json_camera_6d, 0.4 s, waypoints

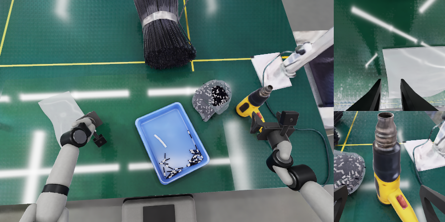R 364 14 696, -1 -74 67, 100 1 3, 89. L -357 46 854, -40 -7 92, -78 55 -30, 24. Camera 852, 3 -32 -95
{"right": {"position": [0.364, 0.014, 0.696], "rotation": [0.029, -0.672, -0.740, 1.000, 0.011, 0.030], "gripper": 0.089}, "left": {"position": [-0.357, 0.046, 0.854], "rotation": [0.478, 0.834, 0.275, -0.784, 0.546, -0.295], "gripper": 0.024}}

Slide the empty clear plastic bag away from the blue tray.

{"right": {"position": [0.364, 0.013, 0.697], "rotation": [0.029, -0.673, -0.739, 1.000, 0.012, 0.029], "gripper": 0.090}, "left": {"position": [-0.367, 0.081, 0.847], "rotation": [0.483, 0.831, 0.276, -0.769, 0.554, -0.319], "gripper": 0.024}}
